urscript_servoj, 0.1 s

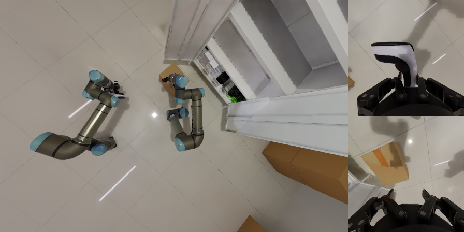R joints 76 -125 112 -105 -84 -11, 376 -403 418, 46 0 -89, 1 100 0, 87. L joints 40 -74 82 -98 -90 -30, 488 95 264, 0 0 -100, 33 94 0, 43. Camera 100 -156 1301, -8 -17 -98, -38 -90 19
servoj([1.3308, -2.1855, 1.9595, -1.8244, -1.4705, -0.1993]) # right
rq_move(1) # right
servoj([0.6949, -1.2945, 1.4277, -1.7115, -1.5792, -0.5268]) # left
rq_move(131) # left

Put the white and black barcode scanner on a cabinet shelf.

servoj([0.5848, -1.3035, 1.3784, -1.6584, -1.5765, -0.6962]) # left
rq_move(248) # left
